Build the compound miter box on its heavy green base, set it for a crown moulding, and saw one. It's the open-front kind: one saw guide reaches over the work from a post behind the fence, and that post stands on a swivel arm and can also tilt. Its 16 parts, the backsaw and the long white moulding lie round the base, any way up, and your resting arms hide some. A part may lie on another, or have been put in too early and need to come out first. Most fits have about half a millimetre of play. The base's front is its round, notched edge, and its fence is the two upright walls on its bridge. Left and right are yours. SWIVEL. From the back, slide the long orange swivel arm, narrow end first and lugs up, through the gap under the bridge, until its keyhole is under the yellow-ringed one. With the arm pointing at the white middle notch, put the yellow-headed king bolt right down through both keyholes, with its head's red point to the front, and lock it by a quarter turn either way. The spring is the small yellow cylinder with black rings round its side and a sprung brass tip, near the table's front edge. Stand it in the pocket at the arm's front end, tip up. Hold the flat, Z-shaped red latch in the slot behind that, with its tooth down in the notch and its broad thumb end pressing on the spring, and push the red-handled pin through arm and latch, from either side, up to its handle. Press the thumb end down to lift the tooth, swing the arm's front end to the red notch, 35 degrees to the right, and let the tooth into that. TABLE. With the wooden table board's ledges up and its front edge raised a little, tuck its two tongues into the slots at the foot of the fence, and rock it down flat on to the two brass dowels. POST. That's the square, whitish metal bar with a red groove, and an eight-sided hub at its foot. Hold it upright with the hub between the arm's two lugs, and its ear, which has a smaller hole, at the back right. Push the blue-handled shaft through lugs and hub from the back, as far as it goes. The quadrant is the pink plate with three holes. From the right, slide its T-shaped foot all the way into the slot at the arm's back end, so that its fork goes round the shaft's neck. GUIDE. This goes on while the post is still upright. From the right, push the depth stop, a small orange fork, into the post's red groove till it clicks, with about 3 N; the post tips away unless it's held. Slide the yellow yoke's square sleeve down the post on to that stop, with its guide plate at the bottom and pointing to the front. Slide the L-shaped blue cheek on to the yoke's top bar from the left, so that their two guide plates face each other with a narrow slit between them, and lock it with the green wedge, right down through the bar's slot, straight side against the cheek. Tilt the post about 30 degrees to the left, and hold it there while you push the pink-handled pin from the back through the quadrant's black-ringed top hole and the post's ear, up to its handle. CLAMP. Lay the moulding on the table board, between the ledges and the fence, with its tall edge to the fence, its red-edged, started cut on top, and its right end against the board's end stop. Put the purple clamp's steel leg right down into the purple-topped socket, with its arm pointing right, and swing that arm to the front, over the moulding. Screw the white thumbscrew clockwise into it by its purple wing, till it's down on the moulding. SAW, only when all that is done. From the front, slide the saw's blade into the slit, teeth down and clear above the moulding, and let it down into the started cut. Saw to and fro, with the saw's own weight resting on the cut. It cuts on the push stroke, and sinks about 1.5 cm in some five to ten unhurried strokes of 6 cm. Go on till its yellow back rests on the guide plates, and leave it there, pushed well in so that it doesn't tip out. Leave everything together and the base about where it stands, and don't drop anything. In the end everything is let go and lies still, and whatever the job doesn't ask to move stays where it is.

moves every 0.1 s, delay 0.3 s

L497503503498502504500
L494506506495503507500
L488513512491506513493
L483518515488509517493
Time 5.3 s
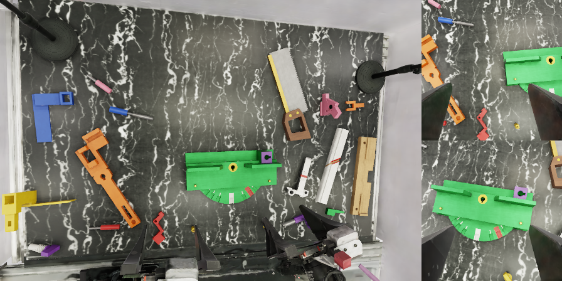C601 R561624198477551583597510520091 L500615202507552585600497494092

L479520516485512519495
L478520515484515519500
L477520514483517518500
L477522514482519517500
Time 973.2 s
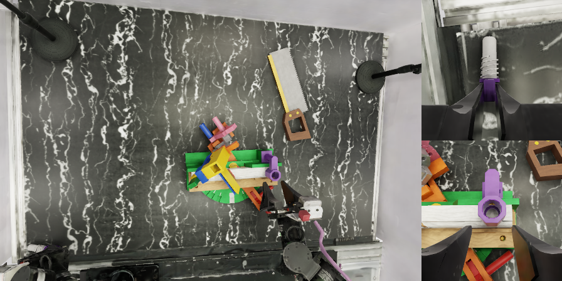C601 R570658207498542591600501502050 L413678165431572509512498599011

L502488508501503499490
L504477515501505499490
L511472526500509498490
L520476531499512497490
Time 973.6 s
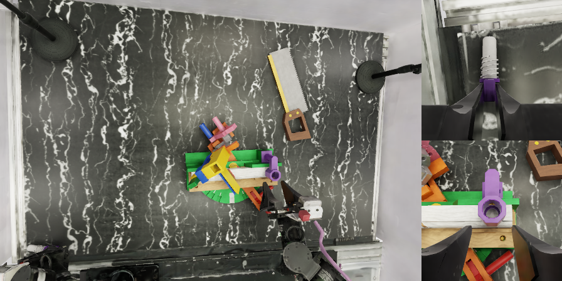C601 R570658207498542591600501502050 L413678165430571509512498599011

L527485529497512495490
L523496515495508494490
L524498513495507495490
L526499515495508496490
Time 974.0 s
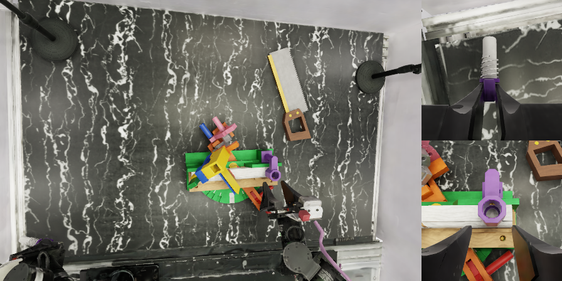C601 R570658207498542591600501502050 L417667178431569522525494597011

L531497522495511497490
L525498518496509497490
L525498515496508498490
L527499513496508498490
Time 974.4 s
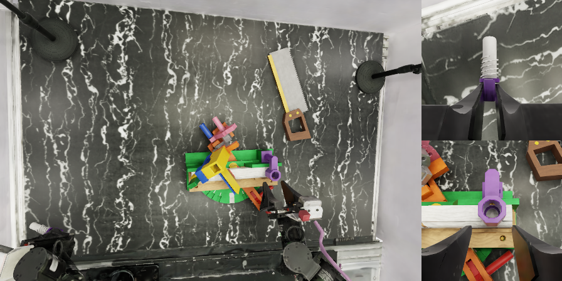C601 R570658207498542591600501502050 L425665186437572529537495593011

L534499517496510499490
L528500513496508499490
L527502510496507499490
L528502508496507500490
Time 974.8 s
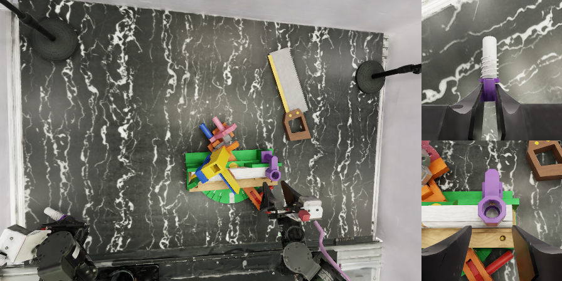C601 R570658207498542591600501502050 L435663194442572537548495588011

L535502511496510500490
L530502508496509500490
L529503505496508501490
L530504503496507501490
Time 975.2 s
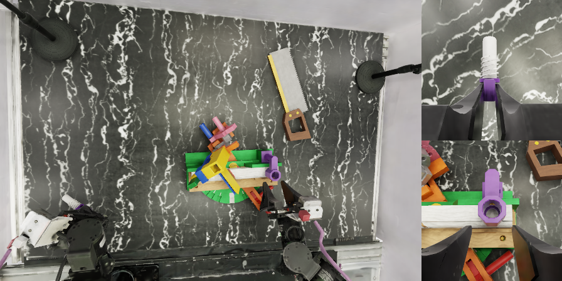C601 R570658207498542591600501502050 L446662200447573543558494581011

L536505505496509502490
L530504503496508501490
L528505500497507502490
L529506498497507502490
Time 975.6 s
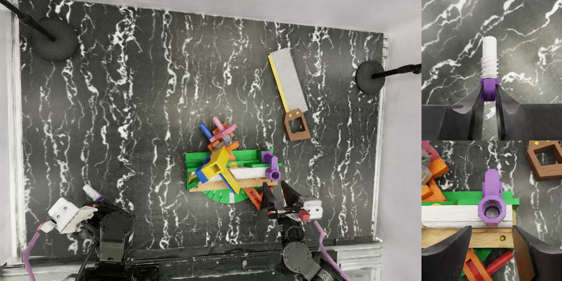C601 R570658207498542591600501502050 L458662204453573549567494574011

L536507498497509503490
L529507498497508503490
L527507496497507503490
L527508494498507503490
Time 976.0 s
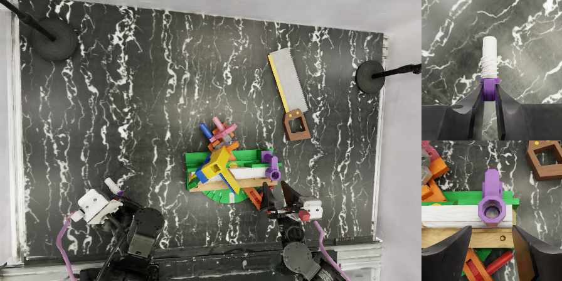C601 R570658207498542591600501502050 L470663206459573554575494565011

L535509494498509503490
L529509493498507503490
L524509493499506503490
L519509494500504503490
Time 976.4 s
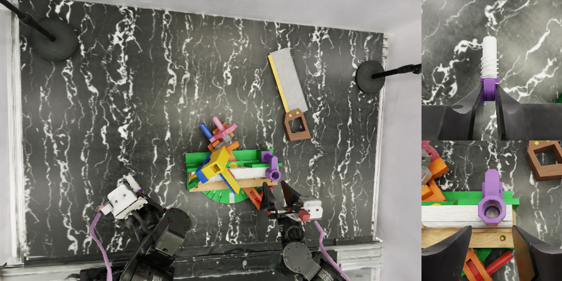C601 R570658207498542591600501502050 L482665206464573558582495557011

L519510493500505503490
L518510494500504502490
L512508496500503502490
L506508497
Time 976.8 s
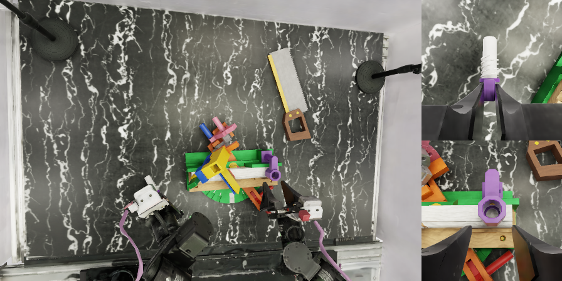C601 R570658207498542591600501502050 L492668204469573561587496550011

L503508497500501503490
L502509496499501503490
L501511495499501503490
L500511495499501503490
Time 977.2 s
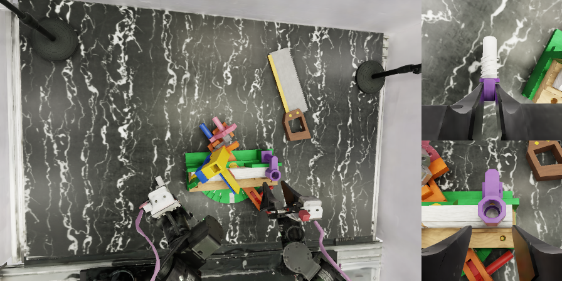C601 R570658207498542591600501502050 L497669203471573563588495547011

L499513494499501504490
L496513494498501504490
L493512493498500505490
L490511493497499505490
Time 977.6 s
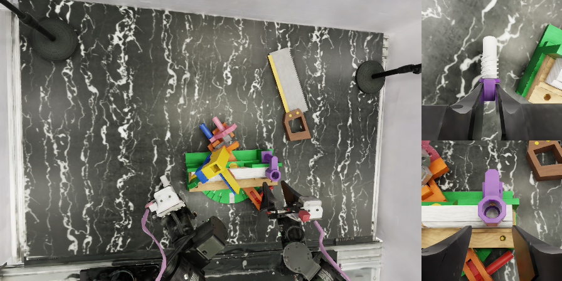C601 R570658207498542591600501502050 L500670203473572564589493545011

L489511492497499505490
L489511492497500505490
L489510492497500505490
L490509492497500505490
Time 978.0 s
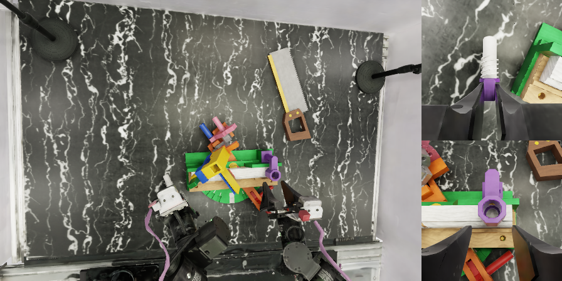C601 R570658207498542591600501502050 L501671204474572565589493544011

L493505495497500504490
L495503496498500503490
L496502497
L497501498
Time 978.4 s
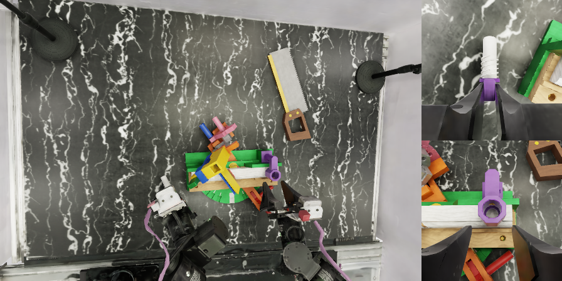C601 R570658207498542591600501502050 L499673202472572564589496545011

L498500498
L498500498
hold
hold
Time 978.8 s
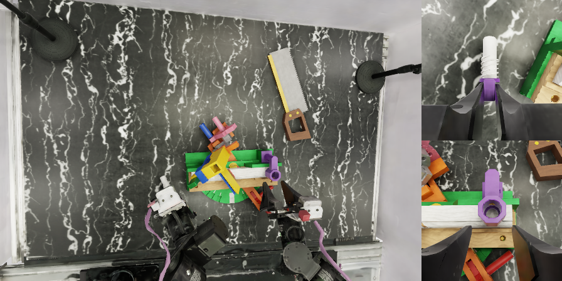C601 R570658207498542591600501502050 L499673202471572563589497545011

hold
hold
L500504500
L501507500
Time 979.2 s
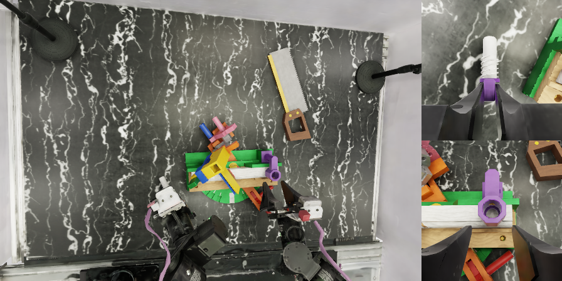C601 R570658207498542591600501502050 L498673202470572563589498545011

L501510501
L502510502500500499490
L504507504
L505506505
L505507505501500497490
L505507505
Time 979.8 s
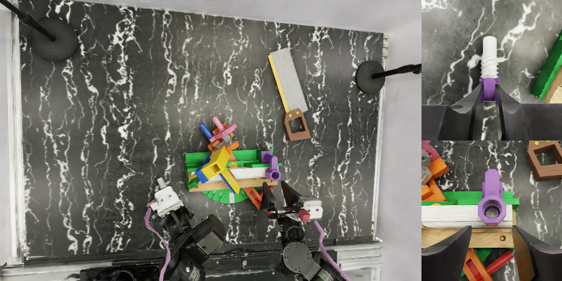C601 R570658207498542591600501502050 L497676200469573561589501545011

L504505504
L505502504
L505501504
L505501504
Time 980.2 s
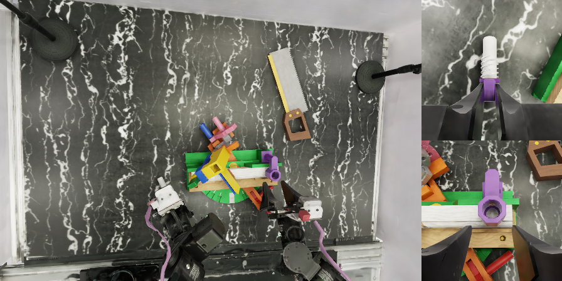C601 R570658207498542591600501502050 L497678200469573561589501545011

L504501504
L504501503
L503501501
L502501500
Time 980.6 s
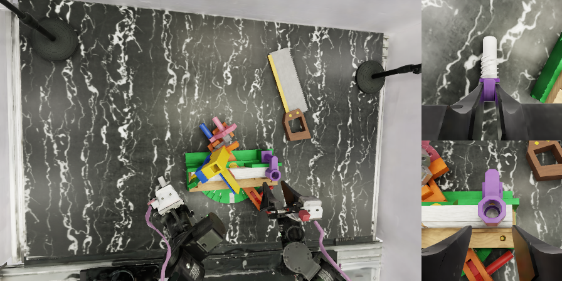C601 R570658207498542591600501502050 L497678201469572562589499545011

L502501499
L501501499
hold
hold
